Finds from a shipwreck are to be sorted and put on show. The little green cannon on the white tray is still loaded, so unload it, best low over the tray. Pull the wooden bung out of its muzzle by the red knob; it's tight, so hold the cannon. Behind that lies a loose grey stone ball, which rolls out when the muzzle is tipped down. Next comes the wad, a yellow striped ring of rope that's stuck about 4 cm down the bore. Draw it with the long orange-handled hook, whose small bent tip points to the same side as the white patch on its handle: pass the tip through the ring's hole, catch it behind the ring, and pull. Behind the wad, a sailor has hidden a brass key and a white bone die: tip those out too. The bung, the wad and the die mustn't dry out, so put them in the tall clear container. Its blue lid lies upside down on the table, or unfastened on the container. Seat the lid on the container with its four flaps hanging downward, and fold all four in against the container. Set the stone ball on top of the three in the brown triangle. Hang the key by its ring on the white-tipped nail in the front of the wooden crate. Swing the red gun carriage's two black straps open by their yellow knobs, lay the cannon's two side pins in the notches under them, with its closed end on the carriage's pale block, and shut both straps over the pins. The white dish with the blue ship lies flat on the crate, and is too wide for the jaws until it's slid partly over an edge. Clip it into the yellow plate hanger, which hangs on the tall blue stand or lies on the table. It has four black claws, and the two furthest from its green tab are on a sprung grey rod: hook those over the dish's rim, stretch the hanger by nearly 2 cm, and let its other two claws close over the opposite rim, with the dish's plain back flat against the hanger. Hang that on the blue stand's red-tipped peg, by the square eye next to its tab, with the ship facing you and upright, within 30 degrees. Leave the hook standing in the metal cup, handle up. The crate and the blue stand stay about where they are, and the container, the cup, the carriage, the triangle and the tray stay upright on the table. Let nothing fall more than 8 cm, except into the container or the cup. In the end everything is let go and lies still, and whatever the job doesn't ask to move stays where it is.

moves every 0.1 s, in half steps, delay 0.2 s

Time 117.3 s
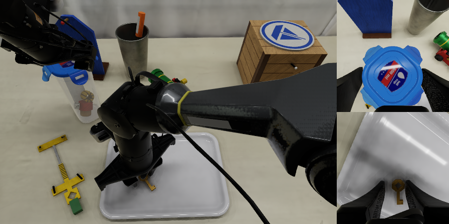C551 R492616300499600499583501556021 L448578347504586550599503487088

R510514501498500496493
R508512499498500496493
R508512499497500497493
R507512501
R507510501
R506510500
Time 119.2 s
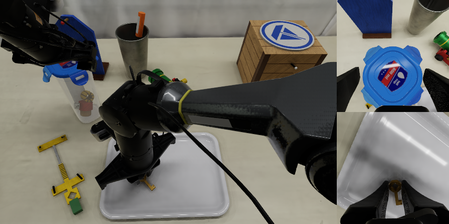C551 R493616300500600498583501556019 L448578347504586550599503487099

R492458501 L503466503497526503500
R490464499 L509460502492550506500
R490466499 L515468505493588505500
R490468499 L520482504494614500500
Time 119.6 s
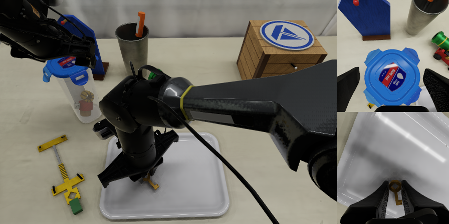C551 R494614300502600497583500556019 L449574349508587549597505476099

R490468499 L520496501500606497500
R490468499 L523498498504590493500
R490474499 L517496496504554493500
R494484498 L515496495500526494500
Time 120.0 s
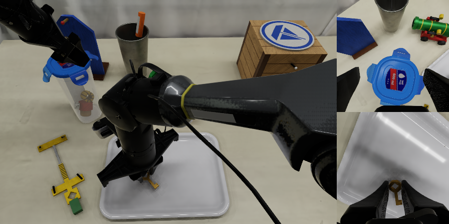C551 R494612300501600497583500556019 L450572351532587538570505429099

R497494497 L511496494498510496500
L507498495497504497500
L507498495
L507498495
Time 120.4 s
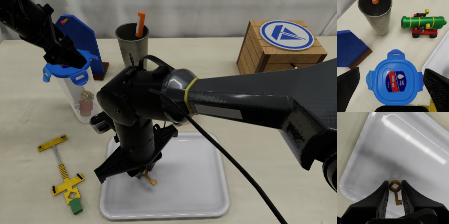C551 R494610301500600498583501556019 L451571352537586536562506422099

L507500495
L504500498
hold
hold
